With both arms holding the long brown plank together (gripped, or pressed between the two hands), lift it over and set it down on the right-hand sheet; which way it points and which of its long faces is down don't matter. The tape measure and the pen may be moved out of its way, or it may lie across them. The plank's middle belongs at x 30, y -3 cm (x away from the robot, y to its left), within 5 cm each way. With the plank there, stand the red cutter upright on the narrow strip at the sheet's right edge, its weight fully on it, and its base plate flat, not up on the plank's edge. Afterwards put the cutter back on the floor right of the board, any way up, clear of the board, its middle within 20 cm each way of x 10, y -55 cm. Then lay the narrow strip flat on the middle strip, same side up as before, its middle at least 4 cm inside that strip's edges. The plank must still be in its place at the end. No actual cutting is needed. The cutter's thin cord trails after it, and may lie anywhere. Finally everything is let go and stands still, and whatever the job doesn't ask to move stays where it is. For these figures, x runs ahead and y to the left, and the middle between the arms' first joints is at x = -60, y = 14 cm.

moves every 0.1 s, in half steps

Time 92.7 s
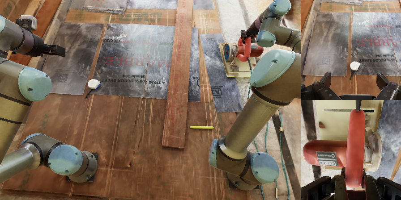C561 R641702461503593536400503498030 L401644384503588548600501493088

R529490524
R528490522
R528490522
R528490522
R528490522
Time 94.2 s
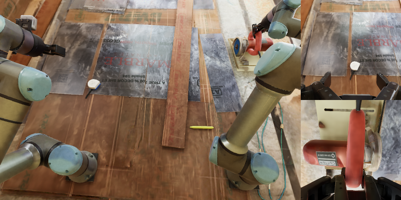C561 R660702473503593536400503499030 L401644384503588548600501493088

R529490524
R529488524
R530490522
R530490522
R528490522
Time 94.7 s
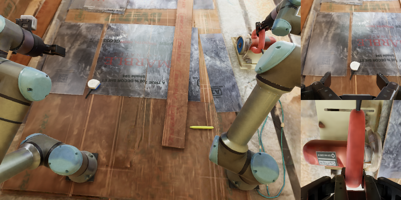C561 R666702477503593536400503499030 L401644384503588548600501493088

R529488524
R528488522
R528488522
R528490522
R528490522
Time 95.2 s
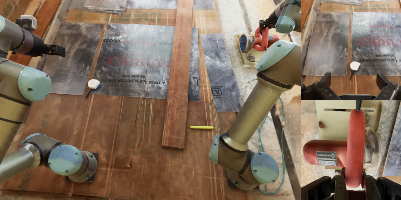C561 R672702481503593536400503499030 L401644384503588548600501493088

R530490522
R530490522
R529490524
R527490523
R518490515
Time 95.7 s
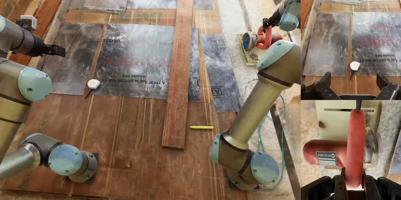C561 R678702484503593536400503499030 L401644384503588548600501493088

R517494513
R515500512
R518502515
R515502514
R513496513
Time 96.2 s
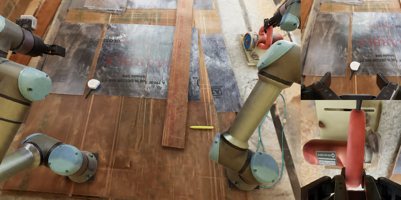C561 R681705486503593536400503499030 L401644384503588548600501493088

R509498510
R507498508
R506500511
R506500511
R505498509
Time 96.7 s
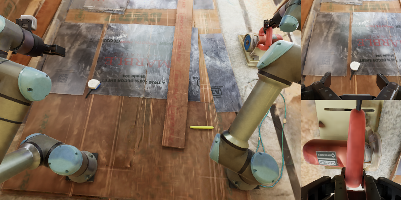C561 R683707487503593536400503499030 L401644384503588548600501493088

R506498506
R506496506
R504500507
R503496508
R503494508
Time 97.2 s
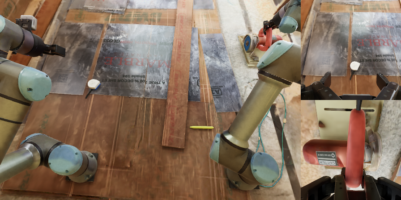C561 R683709487503593536400503499030 L401644384503588548600501493088

R503494508
R503494508
R504494505
R504496505
R504496505
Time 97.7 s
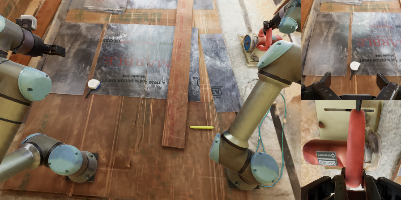C561 R684710488503593536400503499030 L401644384503588548600501493088

R502498506
R502498506
R502498506
R502498506
R502498506
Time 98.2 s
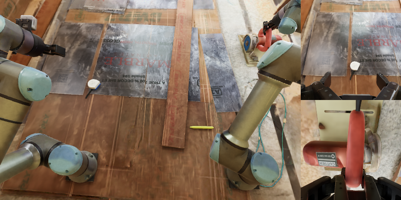C561 R684711488503593536400503499029 L401644384503588548600501493088

R502498506
R504498505
R503498503
R501498504
R501498504
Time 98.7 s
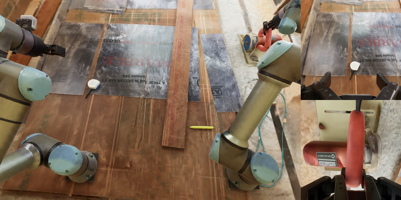C561 R684711488503593537400503499030 L401644384503588548600501493088

hold
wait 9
R501498502502502499540
R501498502502502499540
R501498502502502499540
R499500498500500500540
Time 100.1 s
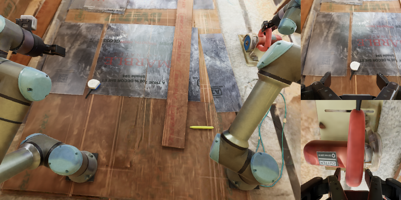C561 R684711489504593538400504500058 L401644384503588548600501493088

R498488494500500500537
R499478490500500500523
R497470486500500500510
R499470485
R497470486
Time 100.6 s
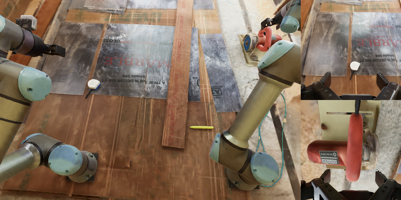C561 R684705486504593538400504500087 L401644384503588548600501493088

R500470487
R498472488
R500470487
R498470488
R499470485
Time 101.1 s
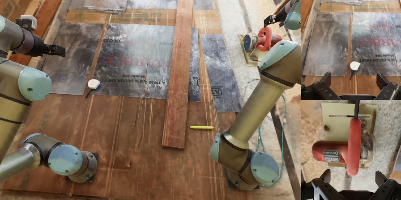C561 R684698484504593538400504500087 L401644384503588548600501493088

R499482492
R501492496
hold
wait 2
R485508488498498507500
R452516457494496527500
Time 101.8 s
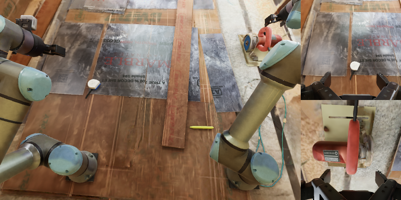C561 R682698482501593537400501499087 L401644384503588548600501493088

R412520418491494549500
R386510397492494564500
R387498401494496563500
R419490432496500546500
R462492468499502522500
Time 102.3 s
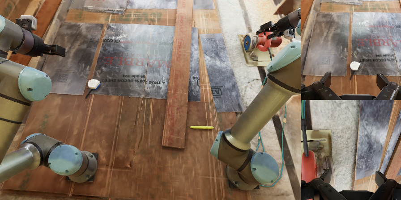C561 R661699463462587532408460498087 L401644384503588548600501493088

R491498492
hold
hold
hold
R488530489498498507500
R456604462494494527500
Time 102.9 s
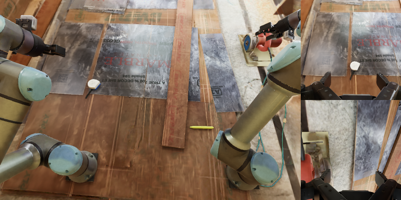C561 R659702461458585531410457497087 L401644384503588548600501493088

R415682427491490549500
R386718399490492564500
R386688397494498563500
R418622424496502546500
R460556463499502522500
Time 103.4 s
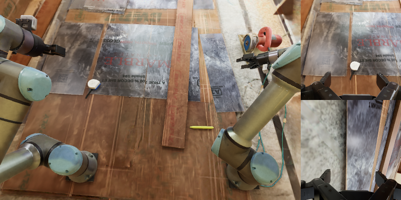C561 R638738442426563526435424498087 L401644384503588548600501493088

R489516491
R497504499
hold
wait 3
R495510504498500501460
R489518506498500501460
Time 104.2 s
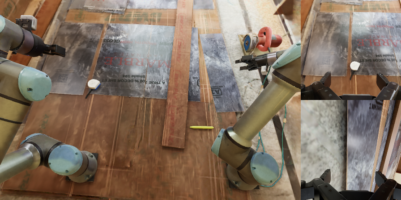C561 R637740442426562525436423498079 L401644384503588548600501493088

R488520508500500500460
R491518505502500499460
R492518503500500500476
R494518500500500500483
R496512499
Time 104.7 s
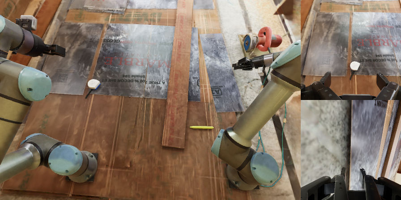C561 R635744443426562526436423498030 L401644384503588548600501493088

R494510500
R492508501
R489510499
R491508499
R491506499
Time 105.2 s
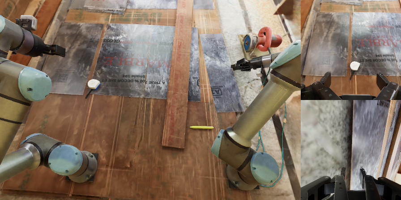C561 R633746443426562526436424498030 L401644384503588548600501493088

R492502501
R491502499
R492500501
R492500501
R492498501
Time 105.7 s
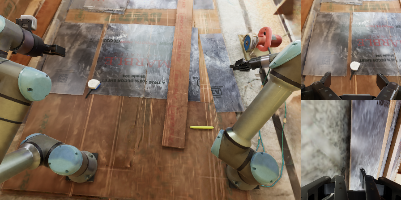C561 R631747443426562525436423498030 L401644384503588548600501493088

R496500499
R496498501
R496496501
R494496502
R494496500
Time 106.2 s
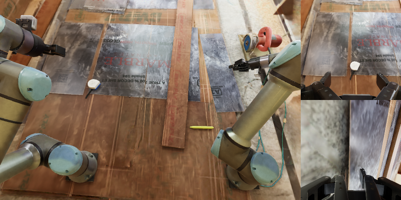C561 R630747442426562525436423498030 L401644384503588548600501493088

R494496502
R494496502
R496496501
R496496499
R496494499
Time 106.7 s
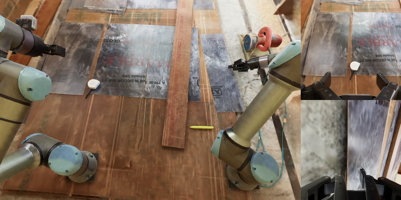C561 R629747442426562525436423498030 L401644384503588548600501493088

R494494502
R496494501
R498496501
R500496500
R501496502
R501496502
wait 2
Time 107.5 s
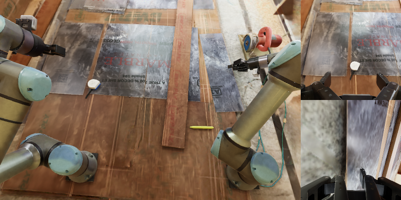C561 R628747442426562525436423498030 L401644384503588548600501493088

R501498502500500500470
R501496502500500500470
R500494500500500500470
R500494500500500500482
R499488498500500500482
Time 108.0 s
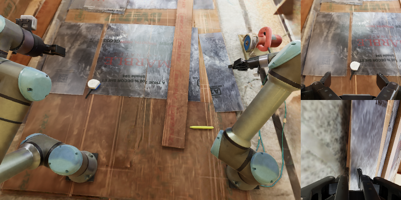C561 R628745443426562526436423498018 L401644384503588548600501493088

R499484498498500501482
R500474500
R500472500
R500480500
R502492499500500500485
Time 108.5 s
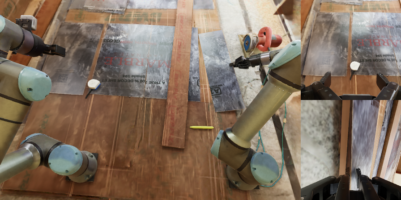C561 R628740443425562525436423498014 L401644384503588548600501493088

R502502499500500500486
R502502499500500500486
R503486501
R505442509
R506378517
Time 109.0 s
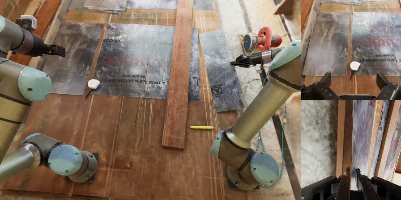C561 R629734444425561525436423499010 L401644384503588548600501493088

R501320521500500500488
R491286511500500500492
R480274498
R472284486
R470322480
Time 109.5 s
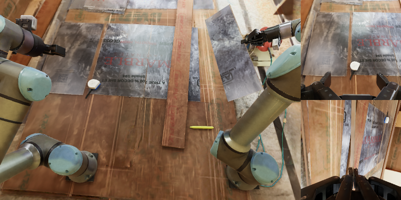C561 R625687444425562525436423499003 L401644384503588548600501493088

R478384484
R489448491
R497488497
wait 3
R496502506
R485510518499498496497
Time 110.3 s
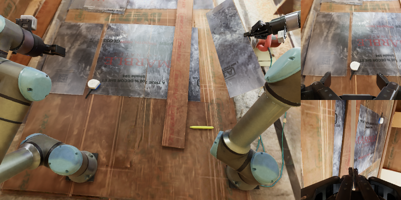C561 R623677443426562525436423498003 L401644384503588548600501493088

R464520537496498495497
R442536555493498492497
R418544571492498490497
R397554585494498487497
R373558595494500487497
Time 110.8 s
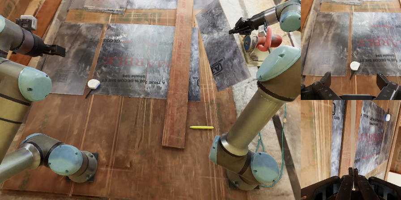C561 R606685458430568522430428500003 L401644384503588548600501493088

R347564599494502487497
R322564599496504489497
R297566595499504490497
R277564584502506493497
R260564569503508495497
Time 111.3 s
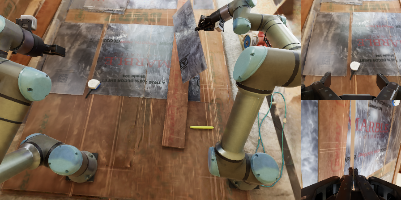C561 R562698479436574523425434504003 L401644384503588548600501493088

R249560551504510499497
R241556533505510503497
R244550511506508506497
R250544490506508511497
R266538474504506513497
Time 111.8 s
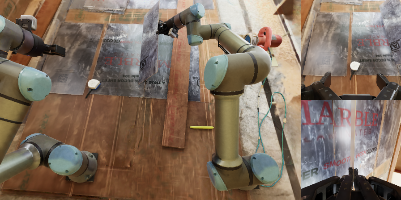C561 R504709483435570531428431506003 L401644384503588548600501493088

R288534463503506514497
R315530456503504514497
R351524457502504512497
R391518463501504510497
R433514476500502506497
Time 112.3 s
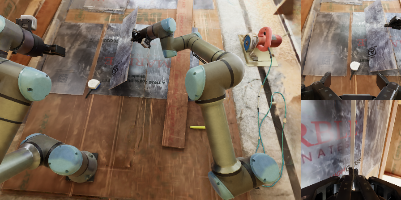C561 R468713474430562535436424506003 L401644384503588548600501493088

R472510490
R494506500
R500504500
R500506500
R500504500
R500504500
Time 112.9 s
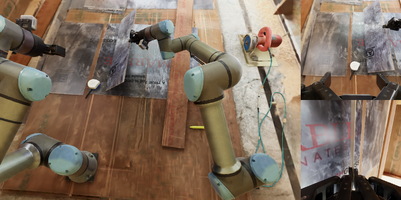C561 R465714473429562535436423506003 L401644384503588548600501493088

hold
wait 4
R503506495
R503512491
R503522491
R501522496
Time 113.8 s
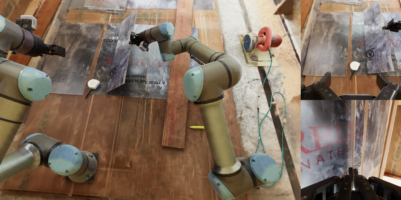C561 R466717472429562534436423506003 L401644384503588548600501493088

R500528500
R500534500
R508532497
R516530497
R520530498
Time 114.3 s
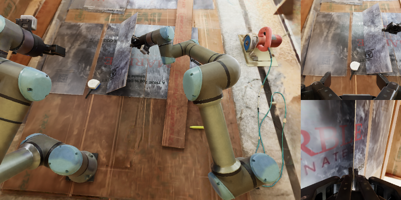C561 R467723472429561535437423506004 L401644384503588548600501493088

R521530499
R521532499
R520534498
R518534498
R516534499
